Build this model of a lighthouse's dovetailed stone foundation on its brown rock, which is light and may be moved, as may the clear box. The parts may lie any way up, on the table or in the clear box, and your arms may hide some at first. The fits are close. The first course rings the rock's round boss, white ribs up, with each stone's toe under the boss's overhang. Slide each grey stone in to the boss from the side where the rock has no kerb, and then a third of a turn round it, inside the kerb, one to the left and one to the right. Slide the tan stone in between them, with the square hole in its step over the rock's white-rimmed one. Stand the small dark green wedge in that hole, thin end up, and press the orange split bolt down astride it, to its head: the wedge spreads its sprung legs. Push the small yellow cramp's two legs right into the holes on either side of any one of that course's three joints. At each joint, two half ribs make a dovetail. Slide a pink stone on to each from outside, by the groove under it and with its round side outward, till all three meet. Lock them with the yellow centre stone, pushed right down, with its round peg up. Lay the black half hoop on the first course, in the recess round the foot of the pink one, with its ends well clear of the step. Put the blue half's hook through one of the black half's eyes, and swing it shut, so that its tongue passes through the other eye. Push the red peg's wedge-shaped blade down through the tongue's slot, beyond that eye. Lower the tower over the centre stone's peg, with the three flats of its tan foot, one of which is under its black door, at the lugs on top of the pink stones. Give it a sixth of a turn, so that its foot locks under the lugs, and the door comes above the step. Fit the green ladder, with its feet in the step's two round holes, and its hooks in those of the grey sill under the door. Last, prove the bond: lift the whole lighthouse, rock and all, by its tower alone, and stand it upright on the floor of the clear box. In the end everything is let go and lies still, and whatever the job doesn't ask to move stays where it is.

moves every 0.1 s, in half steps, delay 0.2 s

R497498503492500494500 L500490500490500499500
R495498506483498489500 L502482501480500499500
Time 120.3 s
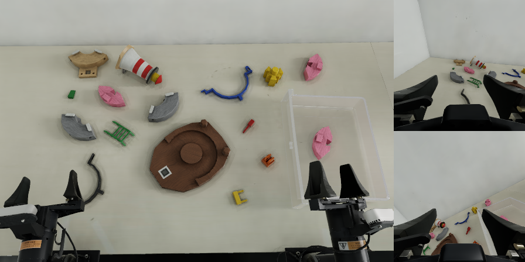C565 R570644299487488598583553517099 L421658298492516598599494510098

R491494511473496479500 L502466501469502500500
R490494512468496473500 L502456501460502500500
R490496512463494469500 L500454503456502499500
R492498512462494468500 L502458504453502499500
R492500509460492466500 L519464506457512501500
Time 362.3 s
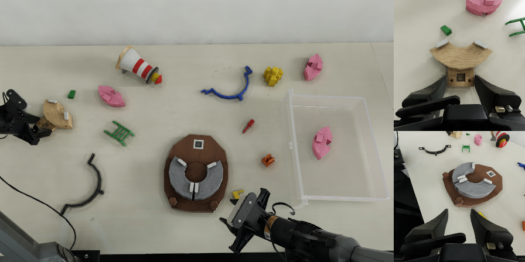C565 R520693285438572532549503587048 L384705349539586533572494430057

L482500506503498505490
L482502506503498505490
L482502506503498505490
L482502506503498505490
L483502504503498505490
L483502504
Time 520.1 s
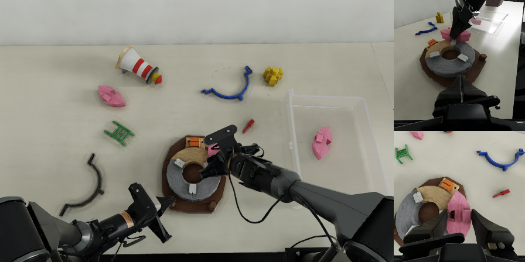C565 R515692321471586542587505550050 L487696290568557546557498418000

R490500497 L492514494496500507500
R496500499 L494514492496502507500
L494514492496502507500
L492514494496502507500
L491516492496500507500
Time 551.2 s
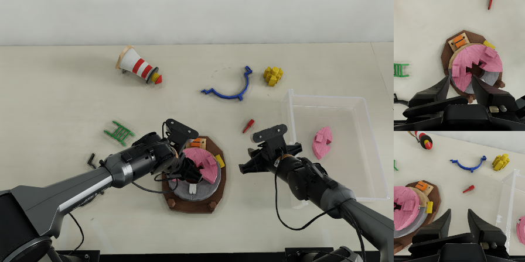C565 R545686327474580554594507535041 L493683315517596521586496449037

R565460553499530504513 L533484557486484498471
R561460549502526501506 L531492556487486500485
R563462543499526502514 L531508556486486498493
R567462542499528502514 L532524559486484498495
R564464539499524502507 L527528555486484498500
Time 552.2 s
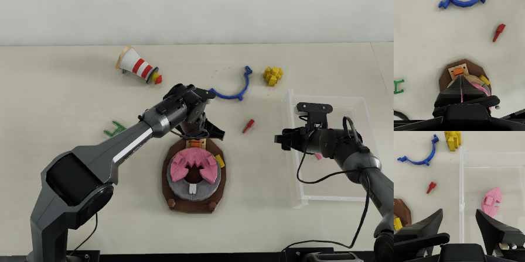C565 R571686331492592537599511495071 L503690335512599509593492465000

R564474523500522500500 L505524504
R561478521501522498500 L503516503
R557482522501520498500 L503506500
R556484521501518498500
R549482523504516495500
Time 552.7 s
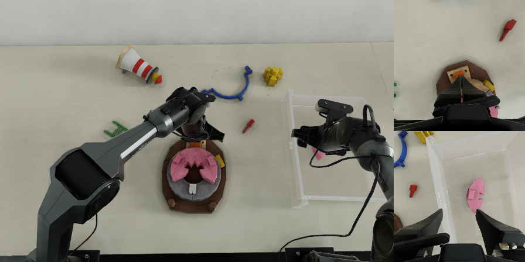C565 R583689329495596526597511478071 L503694335512599508594492466000

R538484527507510495500
R532486530511508493500
R528486532512506495500
R527484533515506495500
R525484535515504495500
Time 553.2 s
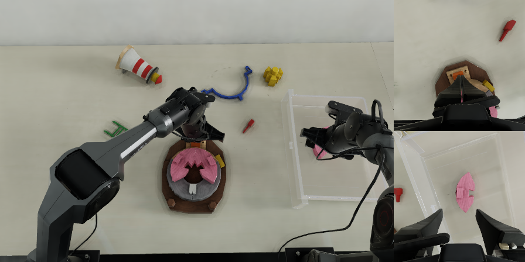C565 R588692327496598519595510469071 L503695335513599508594490467000

R524484536515504495500
R524484536515504495500
R523480538518504494500
R520474541519504493500
R519472542519502493500
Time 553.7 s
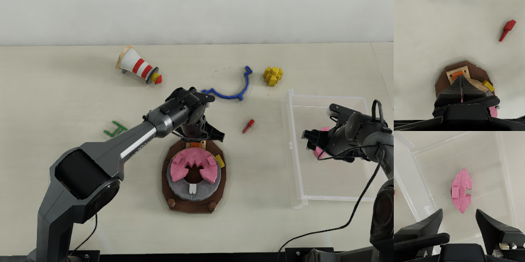C565 R590695326496599516594509467071 L503695335513599508594490466000

R517470541519502493500
R517470541519500493500
R516468540519500493500
R514472533518500494500
R510480522511500496500
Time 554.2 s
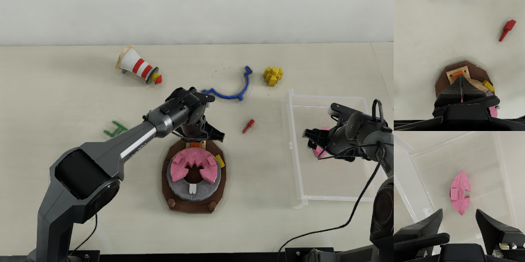C565 R591694329497598519594509466071 L503695335513599508594490466000

R505488512507500498500
R502494504
hold
hold
hold
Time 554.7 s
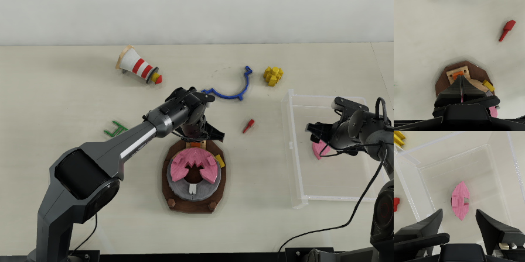C565 R592692332499597525594509466071 L503695335513599508594490466000

hold
R502516510 L500506500
R506530521 L503514500502502501500
R506540524 L503516500
R506542524 L503518500
R504538517 L500520497
R502536513 L498524496
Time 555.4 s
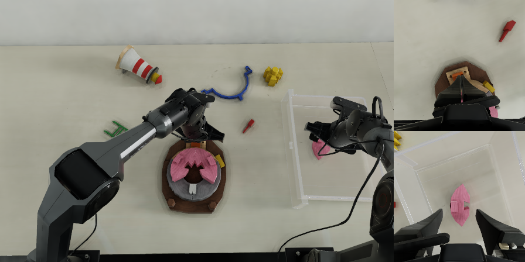C565 R593697334499597525594509466071 L503695335514599509594490466000

R499532510 L500528494
R499530507 L502528494
R497522503 L502524494
R497514500 L495522496
R497510497 L488520495
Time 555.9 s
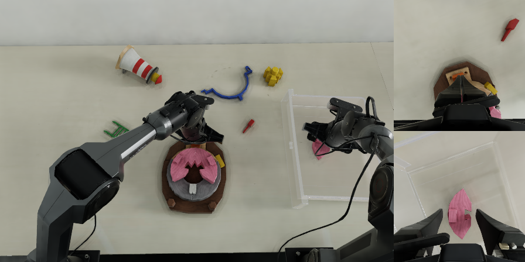C565 R594702337500597525594509466072 L503697335515598510594489466000

R495510496 L487520494
R495510496 L492522491496502505500
R495510496 L498522487495502506500
R495508496499500502467 L495522490495500506500
R497506497499500502467 L492522491495500506500
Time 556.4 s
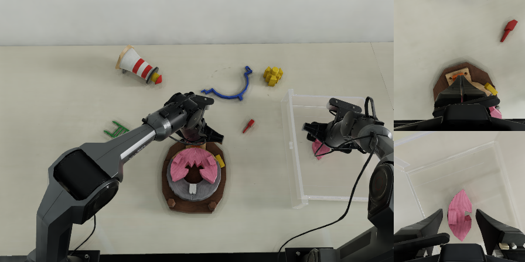C565 R594702337500597525594509467072 L503698336516598511593489466000

R497504497499500502481 L491522492495500506500
R497502497500500500489 L491522492495500506500
R497502497500500500489 L492522491495500506500
R497502497499500502489 L492522491495500506500
L492522491495500506500
L494520492496502505500
L494520492496500505500
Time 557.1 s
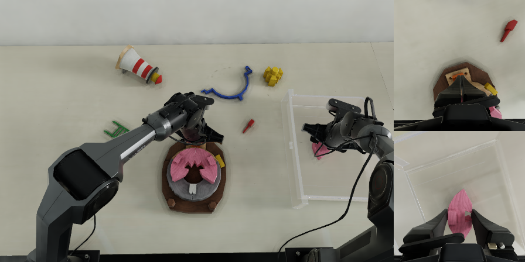C565 R594702337500597525594509467050 L503698336516598511593489466000

L494518492496500505500
L492518494
L492516494
L492516494
L494516495
L494516495
L494514495
L494514495
L494514495
L494514495
L494514495
L494516495
L494516495
R501484498 L492518494
R501466498 L494520492
R502448501501500498490 L492524491
R503432508 L489526491
R495416525510494495490 L491524492
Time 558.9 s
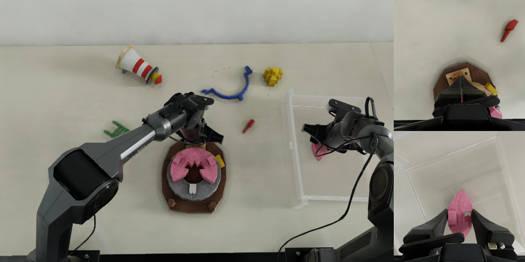C565 R592700334498598521593510466050 L503698336516598511593489466000

R483404535514486493490 L492522494
R480412533514486493490 L494522492
R465422528512478495490 L494516495
R451428524511472493490 L494508495
R444430523511468493490 L494506495496500505500
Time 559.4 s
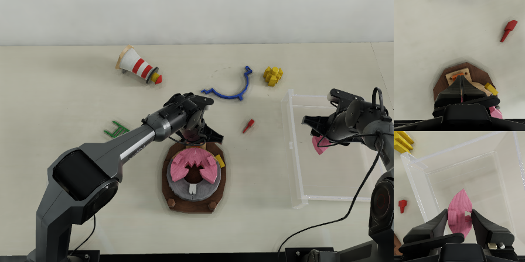C565 R588689337496597524595511471050 L503698336516598511593489466000

R435436521511464493490 L495498496496500505500
R430440517511462493490 L497490500
R439448516511466493490 L497488500
R434452512511466496490 L497474500
R430456508511464496490 L497458500
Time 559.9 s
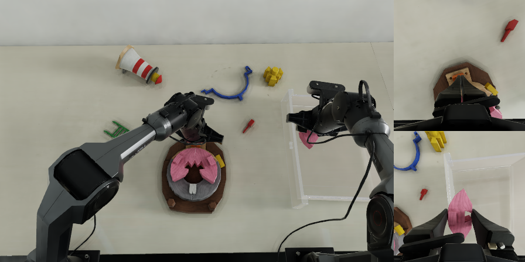C565 R572681338492597523600509497050 L503698335514598510593490466000

R440458509511468496490 L499454502
R435460505511466496490 L495440512505498497500
R429462503510464498490 L491422523509496492500
R439464503511468499490 L495418527513496490500
R442466500511470499490 L479404537518494489500
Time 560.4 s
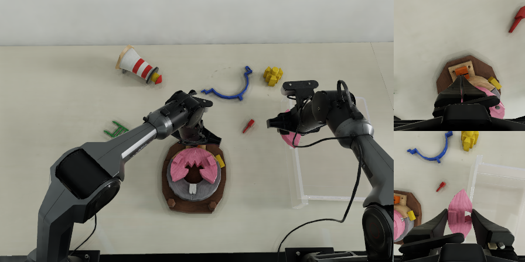C565 R559678337488597522598509517050 L500697332509600504594493466000

R443466499511470499490 L462398541519492487500
R440468496510468498490 L448396545520490486500
R457470501510476498490 L462416536518494489500
R457470501511476499490 L460420529516494490500
R453472497511476499490 L452418525518492492500
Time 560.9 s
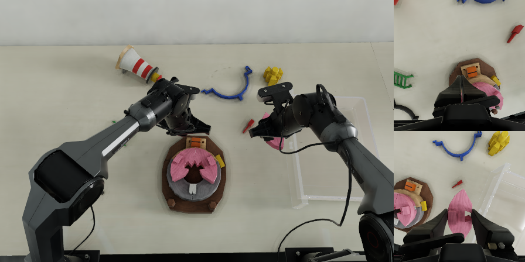C565 R547677333484597518593508537050 L491687338511599509596491473000

R446472493511472499490 L441408526519492490500
R456472496510476501490 L454416526519492490500
R458474493510476501490 L448418524521492491500
R452474491510474501490 L442420519521492491500
R446476486510470501490 L433414519522492493500
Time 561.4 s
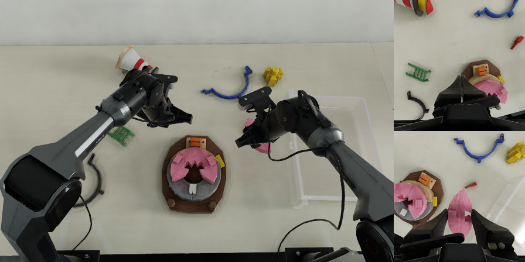C565 R537677329481597516585508552050 L478679340512598513597491479000

R457476492510476501490 L449422522522494493500
R458478488510476501490 L449422520522492493500
R453480484509474502490 L441422513522490493500
R449482480509470502490 L433416511525490492500
R459482486509476502490 L447424513524492494500
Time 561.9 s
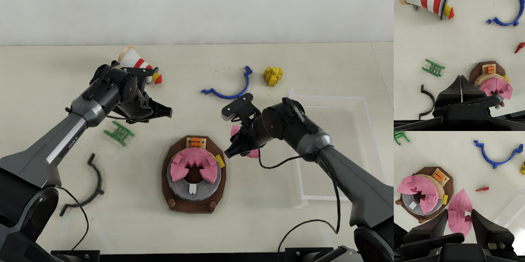C565 R527677324479597513574508566050 L465672341511598518599491486000

R460484485509476502490 L447426510525492495500
R457486479509474502490 L441426505525490495500
R451488474509470502490 L431422501527490496500
R460488482509476502490 L445428506525492495500
R460488482510478503490 L443430502525492498500
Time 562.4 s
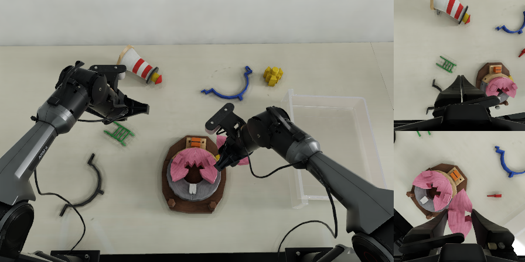C565 R519678318477597509563508577050 L453666339510597524599491493000

R459490478510474503490 L439430495527490499500
R452492473510472503490 L428428489528488498500
R459488483510476503490 L444432494527492499500
R460490482510478503490 L445436490527490499500
R459494478509474505490 L439436485527488502500
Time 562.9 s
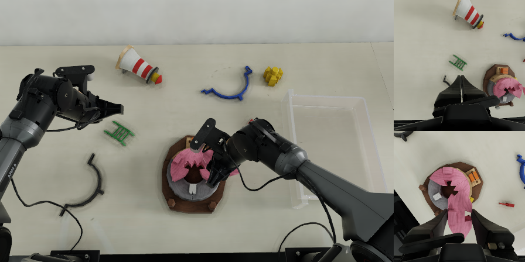C565 R512679310476597505548508587050 L439661336507595531600492501000

R454498471509472505490 L430434477527486502500
R463496479509476505490 L446438486527490502500
R464498477509476505490 L446442480526490504500
R461500472509474505490 L442444472527488505500
R458504466509472505490 L432444463529486506500
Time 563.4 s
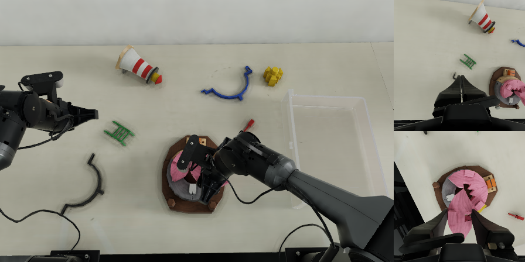C565 R505681303476597501534507594050 L428657330503593537599493509000

R464500474507478504490 L448448474526490506500
R467504474507478504490 L452452473528490508500
R467506474508476506490 L452454470526488509500
R468508476508478506490 L452456467526488509500
R470506477508480506490 L457456471526490509500
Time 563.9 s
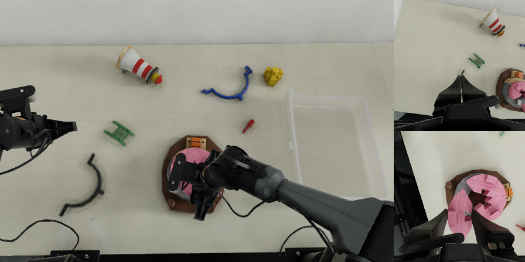C565 R500685294477597497518507598050 L416655321497590543598495518000

R475500489508486506490 L469456484523494509500
R478502495508488506490 L478460489522496508500
R482504500508490506490 L481464492520496507500
R483504501508492506490 L482466493520496507500
R483502501508492506490 L485466495520496507500
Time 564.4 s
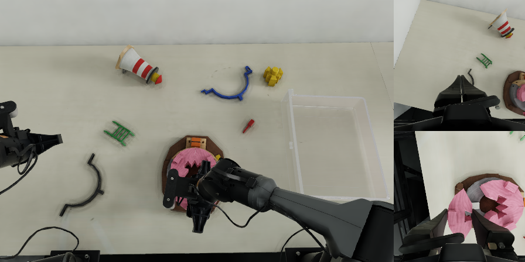C565 R497688289477597495508507599050 L410655315491588546597497524000

R483500501508494506490 L487464497520496507500
R483500501508494506490 L486464498520496507500
R483500504506494505490 L486464498520496507500
R485498505506494505490 L487464500520498507500
R485494508508494506490 L492462503520500507500
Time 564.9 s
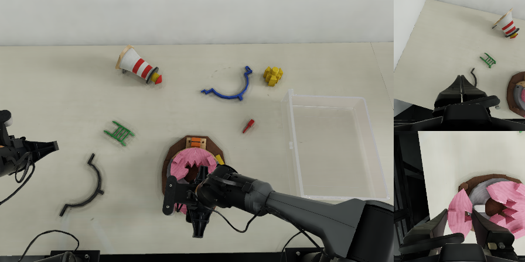C565 R497691286477597495505507600050 L408657312488587547596498527000

R485490508508496506490 L494460508518500507500
R485488511508498506490 L497458510519500506500
R485488511506498505490 L498458512517500504500
R487488512506498505490 L498458512517500504500
R487488512508498506490 L498458512517500504500
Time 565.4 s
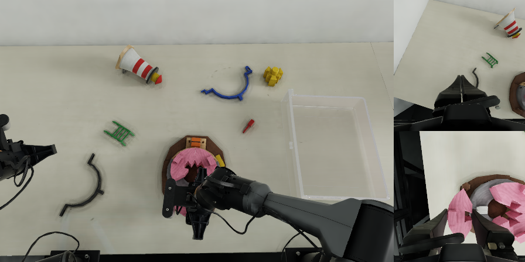C565 R497692286477597494504507600050 L407657311487587548596499528000

R487488512505498507490 L498462512515500505500
R489488509505498507490 L498472509510500503500
R492490506 L498484506506500502500
R495492503 L500492503
R497494503
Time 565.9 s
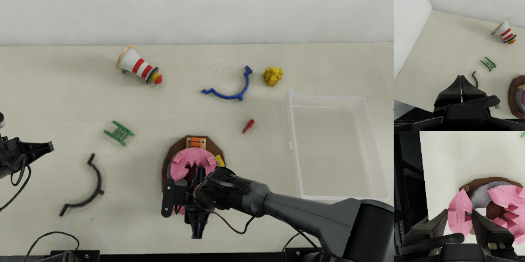C565 R495692287475597496503505600050 L406652312485583554596499528000

R499496502
hold
hold
hold
hold
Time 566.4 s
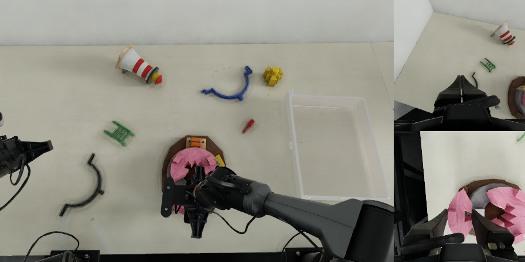C565 R495691287474597497502504600050 L406652312485583554596499528000

R502504504
R503506508500502500490
R504506511
R505510510
R505514510
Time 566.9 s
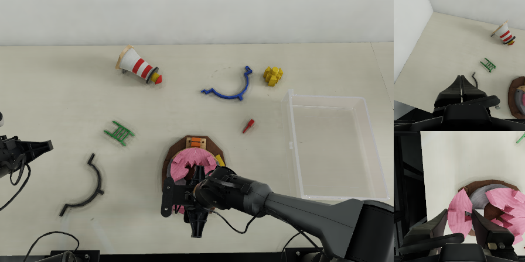C565 R495691288474596497502503600050 L406652312485583554596499528000

R506516508
R506520505
R507518504
R507516501497504497490
R508514499497504497490
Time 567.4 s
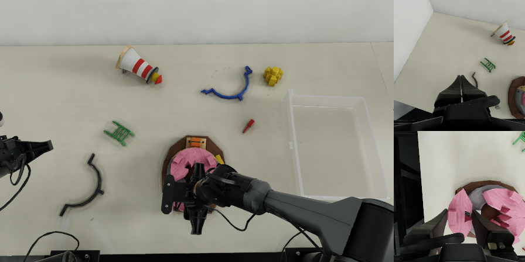C565 R494691289473596498502502600050 L406652312485583554596499528000

R508514499495504496490
R510514498495504496490
R510514498495504496490
R510512498
R507508498
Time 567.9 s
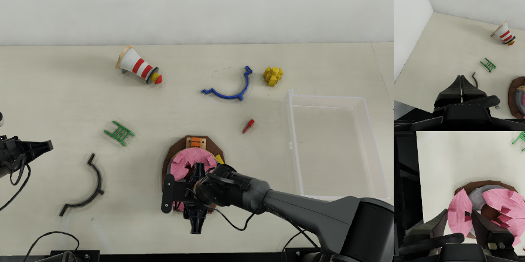C565 R494692290473596498503503600050 L406652312485583554596499528000

R503504500
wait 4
R501500498
R503502497
R503504497498500499490
R503504497
R503504497
R504504495
R504504495
R503504497
R504504498
R503504497
R503504497
R504504498
R503504497
R503504497
R503502497
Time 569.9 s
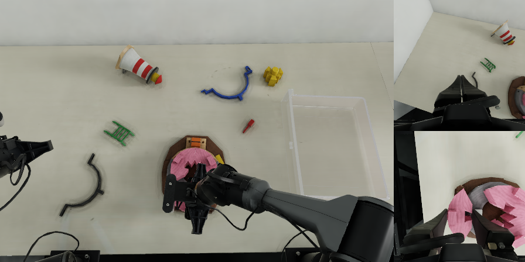C565 R495693289473596497504504600050 L406652312485583554596499528000

R501502498
R501502498
R503502497
R501502498
hold
R502502501
R500500503
R500500506
R501500508
R501500508
R501500511
R500500516
R500500521
R500500524
R501500527
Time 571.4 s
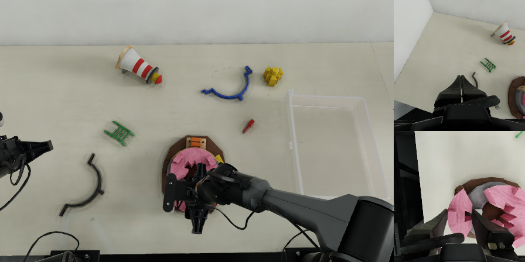C565 R495693289473596496504506600050 L406652312485583554596499528000

R500500524
R500500524
R500500521
R500500521
R500500521
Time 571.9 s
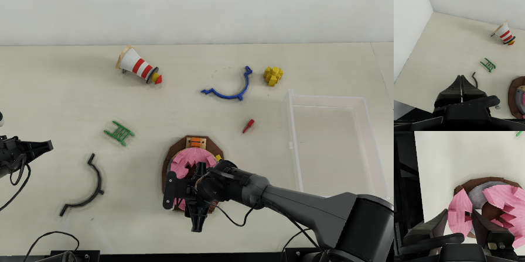C565 R495693290473596495504507600050 L406652312485583554596499528000

R500500521
R500500521
R500500521
R500500521
R500500521
R500500521
R500500521
R500500521
R500500516506496500490
R499500510506496500490
R499500504506496500490
R500502500506496500490
R500502503
R502502507
R503500508
R505500507
R505502507
R506502508
R506502508
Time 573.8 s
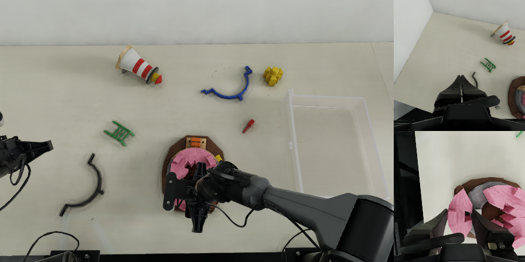C565 R495693290473596495503506600050 L406652312485583554596499528000

R505502507
R505502507
R506502508
R505502507
R505502507
R505502507
R505502507
R505502507
R505502507
R505502507
R505502507
R505502507
R505502507
R505502507
R504500501
R504500495
R504500493
R503500490
R502500491
R502500491
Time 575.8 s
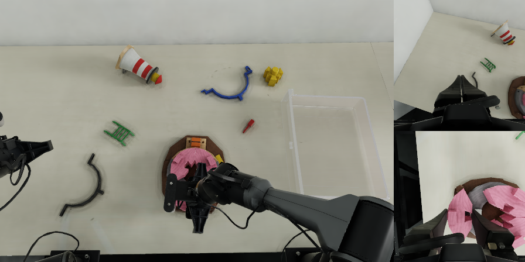C565 R495693290473596497502504600050 L406652312485583554596499528000

R502504494
R504506495
R504506495
R504506493
R504506493
R502506494
R504506493
R504506493
R502506494
R504506493
R504506493
R504506493
R502506494
R502506494
R504506493
R504506493
R504506493
R502500494
R502496494
R502494491
R499492492
R499492492
R501492493
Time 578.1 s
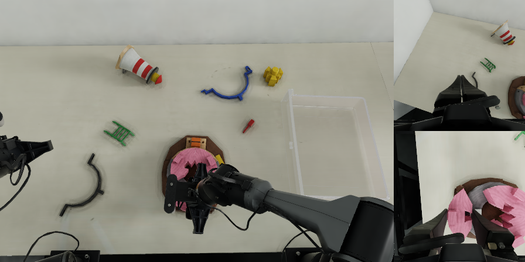C565 R496693290473596498502503600050 L406652312485583554596499528000

R500494494497502500490
R501498496
R501500496
R501502496
R501500496
R501500496
R501500496
R501502496
R501500496
R501500496
hold
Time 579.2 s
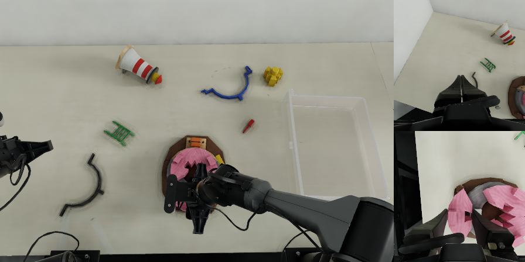C565 R496693290473596498502503600050 L406652312485583554596499528000

hold
R500500500
R500500503
R502500504498502499490
R500500506
R501500508
R501500508
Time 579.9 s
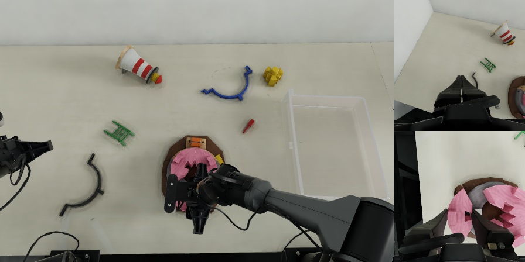C565 R496693290472596497503504600050 L406652312485583554596499528000

R501500511
R500500513
R500500513
R500500513
R500500513
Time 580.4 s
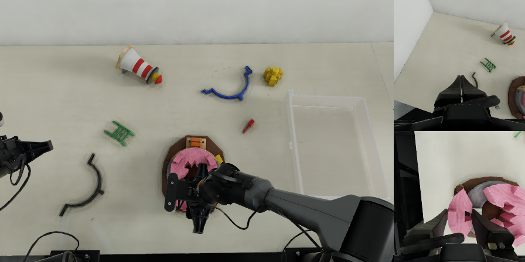C565 R496693290472596496504505600050 L406652312485583554596499528000

R498500512
R498500512
R498500512
R499500510
R499500510
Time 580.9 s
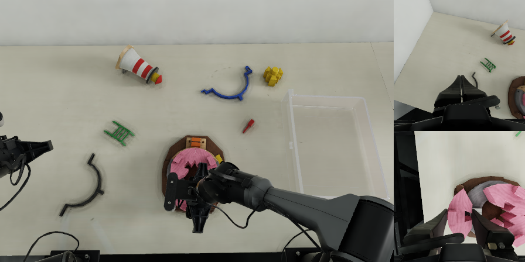C565 R496693290473596495504506600050 L406652312485583554596499528000

R499500507
R500500506
R499500504
R499500504
R499500504
R499500504
R499500504
R499500504
R499500504
R499500504
R499500504
R497500503
R496500502503498500490
R495500503
R495500503504496501490
R495498503
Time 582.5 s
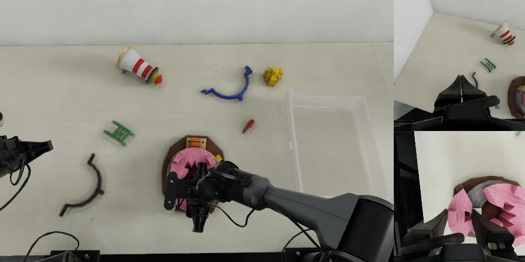C565 R496693290474596495504506600050 L406652312485583554596499528000

R493500502
R493500502
R492498503
R492498503
R490498502
R490498502
